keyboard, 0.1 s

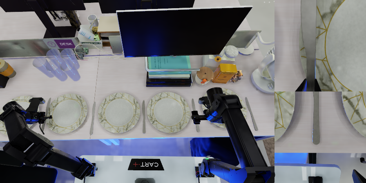R 309 800 213, 0 100 -1, 100 0 2, 87. L -572 869 257, -1 97 25, 100 1 1, 11. Camera 927, -4 90 43, 100 4 0

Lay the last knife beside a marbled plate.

L> a10 f8 s3 x11
